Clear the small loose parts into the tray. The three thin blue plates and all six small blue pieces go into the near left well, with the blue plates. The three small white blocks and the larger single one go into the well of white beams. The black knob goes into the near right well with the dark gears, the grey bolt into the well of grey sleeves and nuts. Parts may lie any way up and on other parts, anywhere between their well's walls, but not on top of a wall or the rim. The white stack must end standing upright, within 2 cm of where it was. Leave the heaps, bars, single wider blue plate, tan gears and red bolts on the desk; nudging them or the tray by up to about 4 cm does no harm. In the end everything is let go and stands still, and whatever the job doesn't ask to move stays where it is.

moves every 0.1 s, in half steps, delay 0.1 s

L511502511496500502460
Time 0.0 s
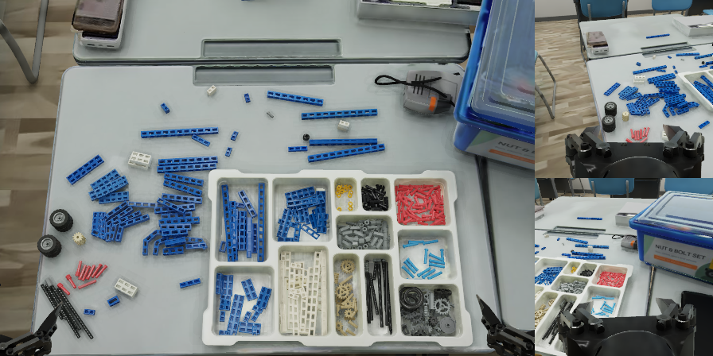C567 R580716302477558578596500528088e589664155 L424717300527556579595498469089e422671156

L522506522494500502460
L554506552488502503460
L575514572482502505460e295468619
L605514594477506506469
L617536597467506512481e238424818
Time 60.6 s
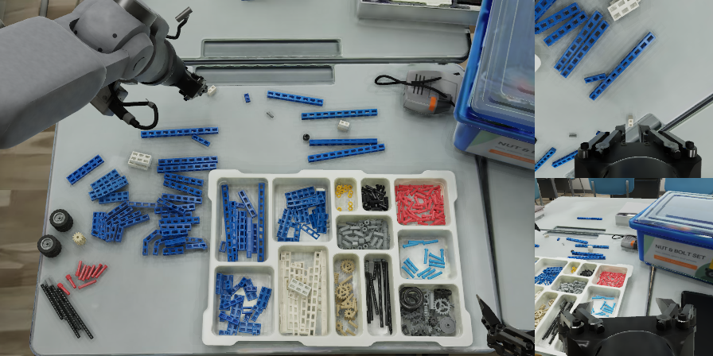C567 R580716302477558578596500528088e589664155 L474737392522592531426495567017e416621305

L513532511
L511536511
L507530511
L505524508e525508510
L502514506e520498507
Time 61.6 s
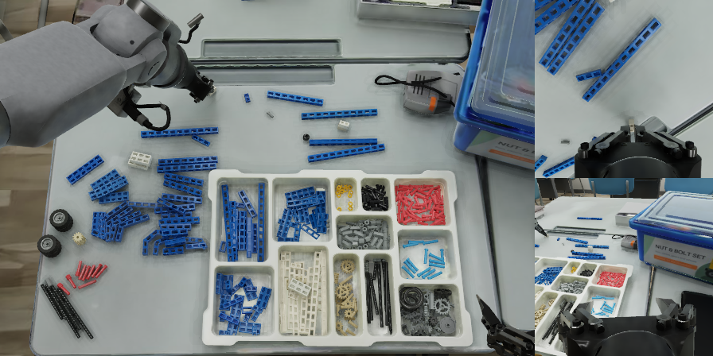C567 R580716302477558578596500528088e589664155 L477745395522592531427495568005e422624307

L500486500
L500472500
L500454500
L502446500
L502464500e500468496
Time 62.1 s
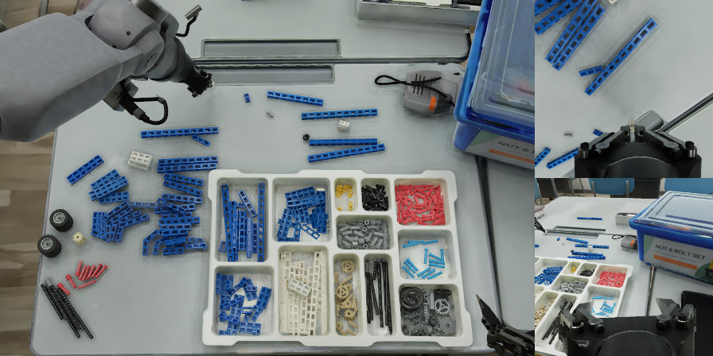C567 R580716302477558578596500528088e589664155 L477738394522593530427495568005e421621307

L502486500e504482500
L498502496
L502502496
hold
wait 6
L505488486498498500496
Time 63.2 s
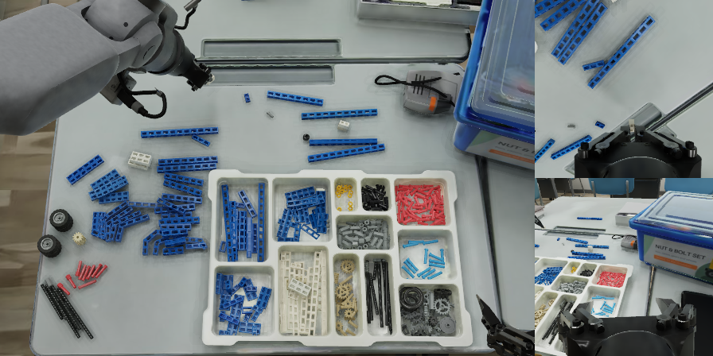C567 R580716302477558578596500528088e589664155 L477736395523592531427495568005e421617306

L512478473498496500496
L530480440494492500496
L545490411490488499496
L561498380486484499496e489466489
L566498364484482497496e493466489
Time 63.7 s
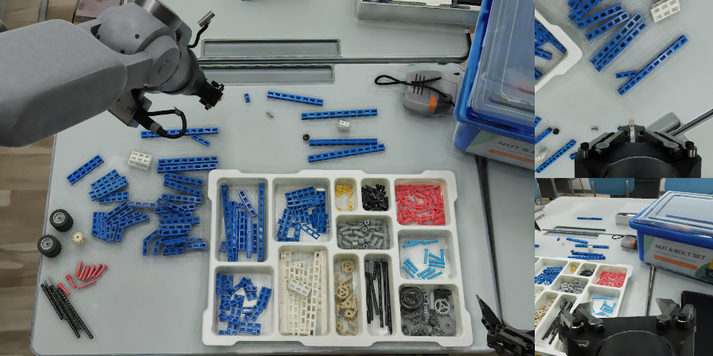C567 R580716302477558578596500528088e589664155 L484733378519594527419500559005e418612304

L567498358484484497496
L565500358482482497496
L569498359484482497496
L568496361484482495496
L568498361484482495496e496520504
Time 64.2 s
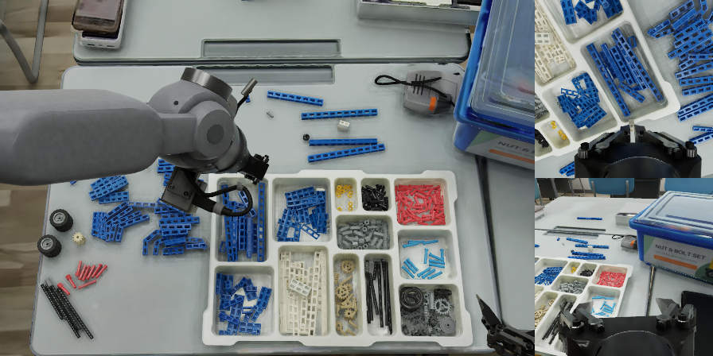C567 R580716302477558578596500528088e589664155 L500733344517597516410509542005e417609303

L564498366486482495496e496532506
L557508386486486493496
L543514411490490493496
L524526452494494496496
L514534471
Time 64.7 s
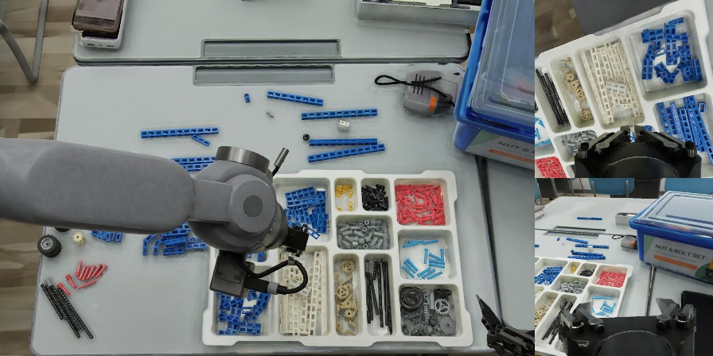C567 R580716302477558578596500528088e589664155 L511735321520598511406516530005e418614305

L505528492
L500520500
L498508504e496516500
L498504504e496512500
hold
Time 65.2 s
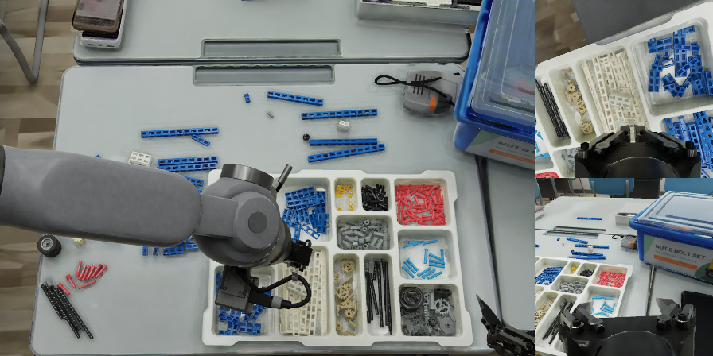C567 R580716302477558578596500528088e589664155 L511740319520598509406516529005e419618306

hold
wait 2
L502498502500500500514
L500498502500500500513
L500488502500498500511
L500478502
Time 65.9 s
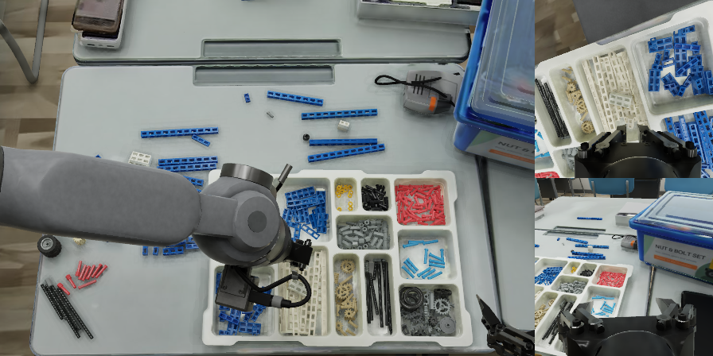C567 R580716302477558578596500528088e589664155 L511739319520598509406516529016e419617305

L497466516502496502500
L492462529504494502500
L483472571506486504500
L472488602506480506500
L464496634507472511500e506520506
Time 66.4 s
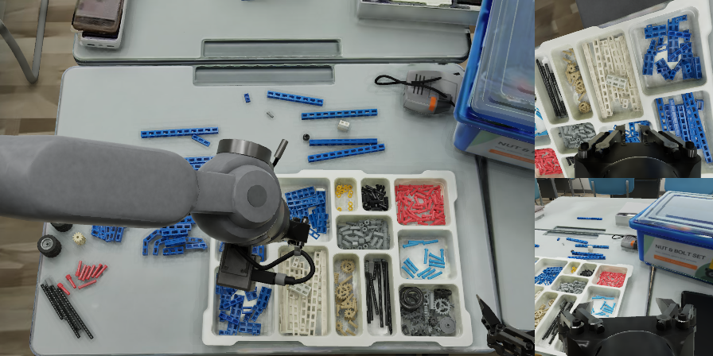C567 R580716302477558578596500528088e589664155 L509733328517598512404514522017e418615305

L459498645509468513500e511530509
L463500650507466511500
L461500648507468511500
L459498651507468511500
L457498649507468513500e551548520
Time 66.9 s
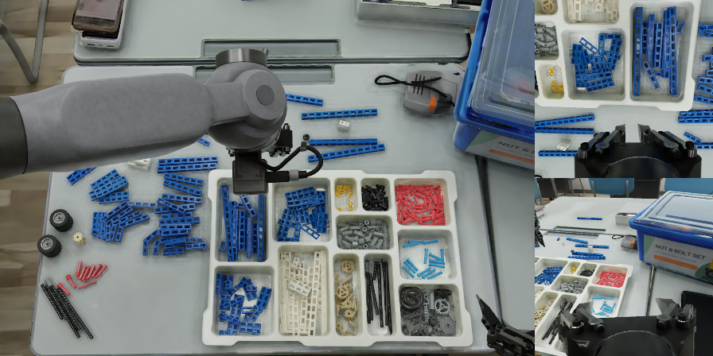C567 R580716302477558578596500528088e589664155 L500733363502598521400503497017e425620308

L463506628505470510500e549558518
L474518602502474506500
L483520563502484504500
L489518537502492502500
L495512514e506522500
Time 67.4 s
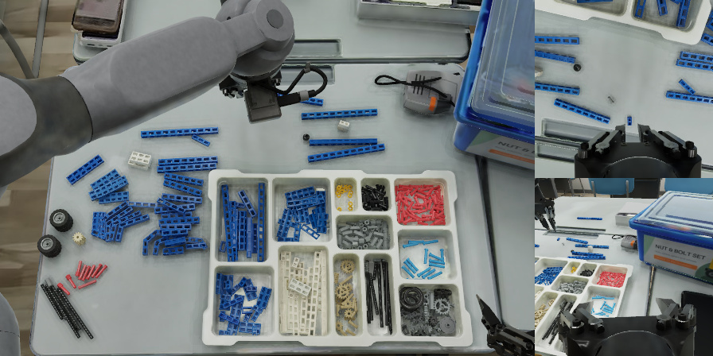C567 R580716302477558578596500528088e589664155 L493736388491597523403496477017e436629311

L496506504e500516500
hold
hold
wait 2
L502512504
L501524508500498502500
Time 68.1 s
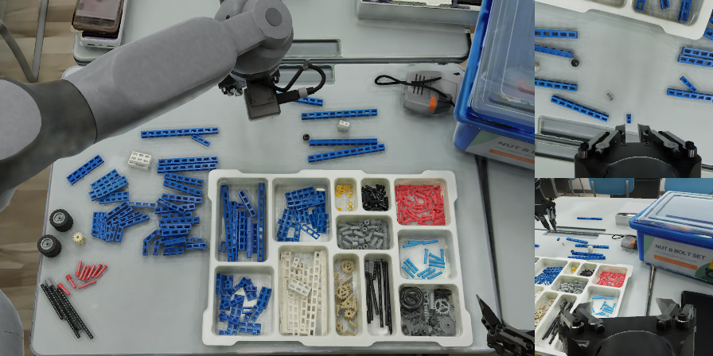C567 R580716302477558578596500528088e589664155 L492737389490597523403496477017e437632311

L501534508
L499538510
L495532508e506536496
L496524506e500534496
L502516502
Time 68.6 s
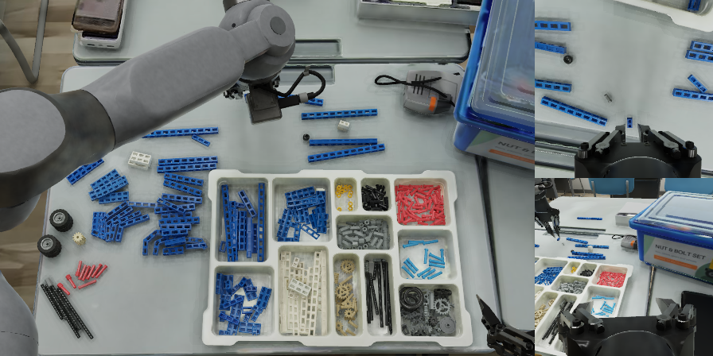C567 R580716302477558578596500528088e589664155 L492745391489597523403495476017e440638312

L502510502
L504504502500498498484
L504502500500498498484
L502500500500500500490
hold
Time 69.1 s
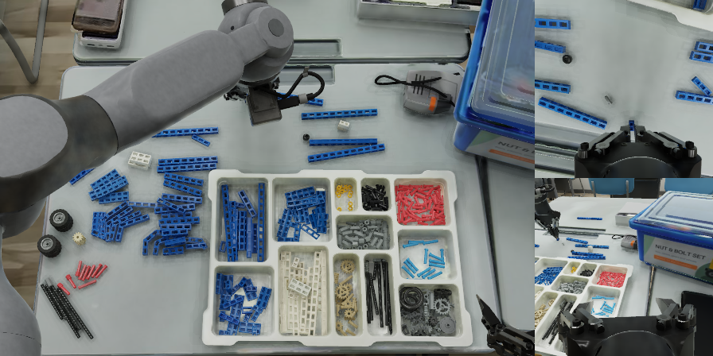C567 R580716302477558578596500528088e589664155 L492746391490597523403495475005e440640311

L502482500e490502497
L502466500e484496499
L506452500
L504444500
L504460502
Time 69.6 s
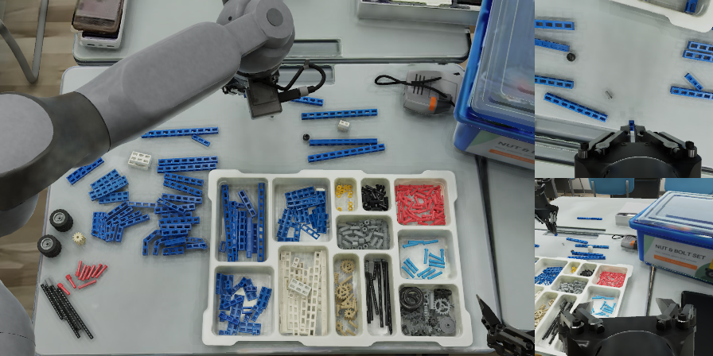C567 R580716302477558578596500528088e589664155 L492738391489597522403495475005e438639311

L504484502
hold
hold
L501490484
L500478470498498498496
L499480438494498498496
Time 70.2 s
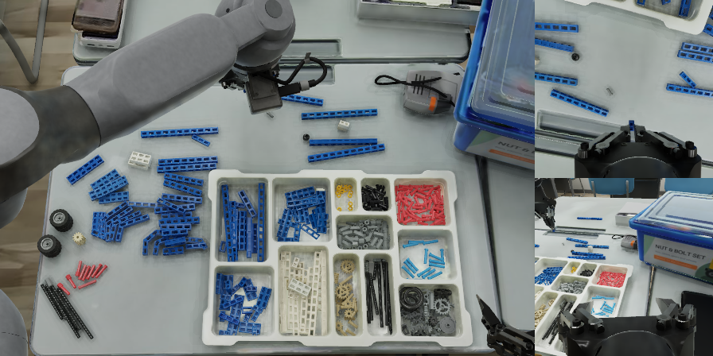C567 R580716302477558578596500528088e589664155 L492735389489597522403495475005e435636311

L499488410492498497496
L501498376490500497496
L500498360488500495496e426504474
L499498352486500495496e428506471
L501500350486500495496
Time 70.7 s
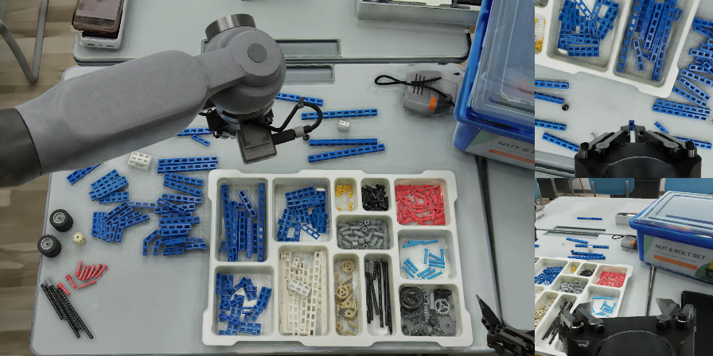C567 R580716302477558578596500528088e589664155 L489733360491599513404495472005e419634306

L501500348488500495496
L499500350488500495496
L497500347486500495496
L495500349486500495496
L494502361488500495496e467488480
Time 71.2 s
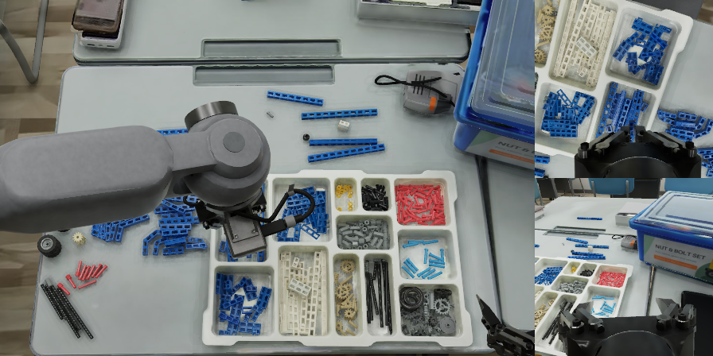C567 R580716302477558578596500528088e589664155 L489733324495600502405496470005e407635300

L495506373488500497496e475486484
L492516411492500499496
L496526440
L496536470
L499538486e508502505
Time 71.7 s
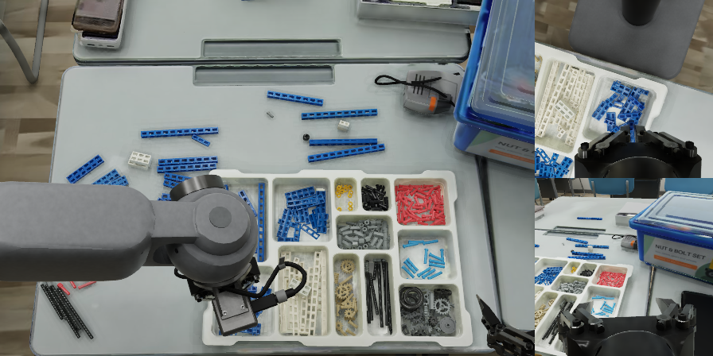C567 R580716302477558578596500528088e589664155 L488737305497600497405496470005e402635297

L498530496e510494507
L496520500
L498508502
hold
hold
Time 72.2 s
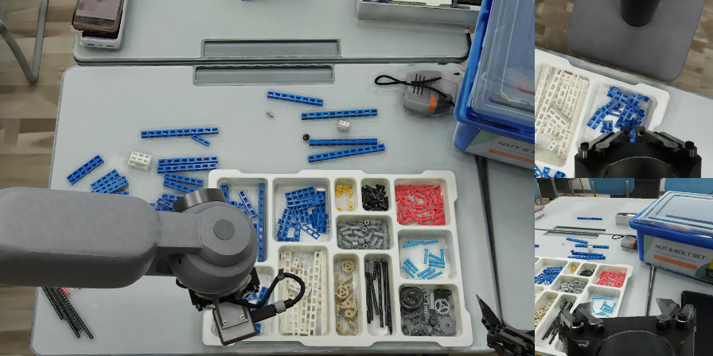C567 R580716302477558578596500528088e589664155 L488742303497600496405496470005e404635298

hold
L500502500498500500514
L500500500498500500512
L500490500500500500510
L500480500
L500462506
L499450512502496498500e494458500
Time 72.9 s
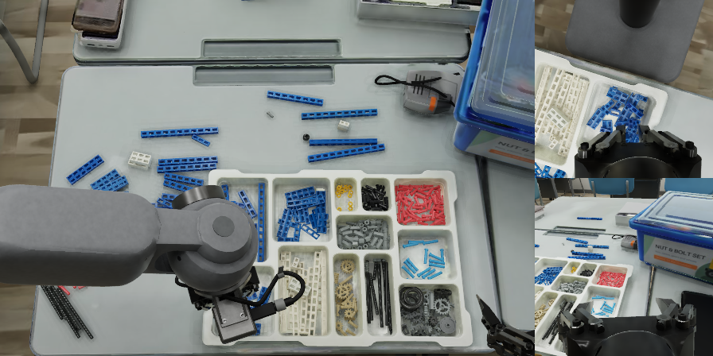C567 R580716302477558578596500528088e589664155 L487738303496600495405495470016e404634298

L497460544504486498500e498460500
L489478571506478502500
L480492613506464504500
L480496639508456505500
L476498657510450505500
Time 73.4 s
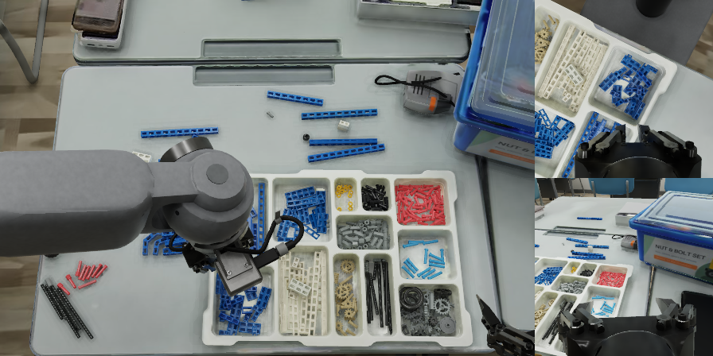C567 R580716302477558578596500528088e589664155 L485733319496600498412495452016e405629299

L474498657508450505500
L472498656508450507500
L474498657508450507500
L478506633506458506500
L480514611504464504500
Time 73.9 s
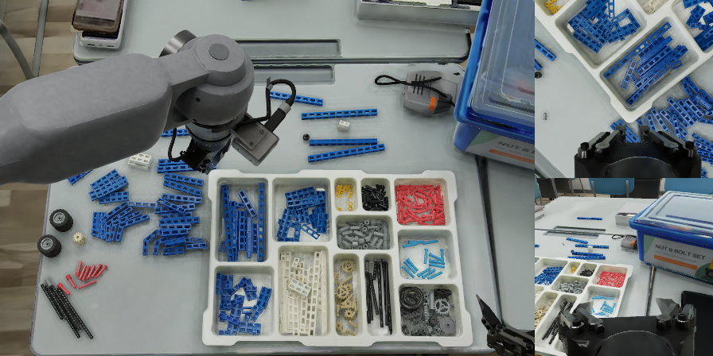C567 R580716302477558578596500528088e589664155 L479733360490599502443496418016e416631305

L487520567502476502500
L491520537502486502500
L497512514e516496507
L500504504e510490505
L496498504
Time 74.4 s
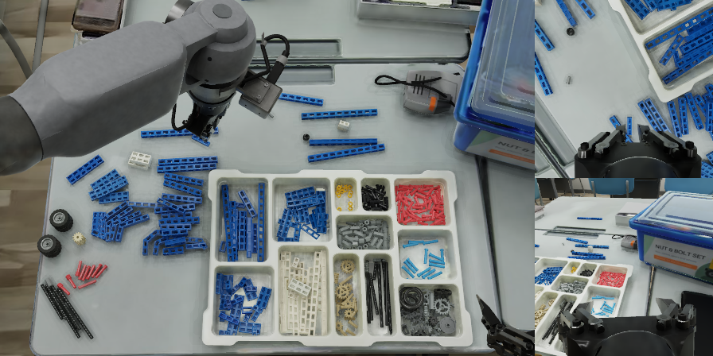C567 R580716302477558578596500528088e589664155 L477737369488599501452496412016e423634308

hold
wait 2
L500512502
L498524502
L494534498
L492538497498502500500
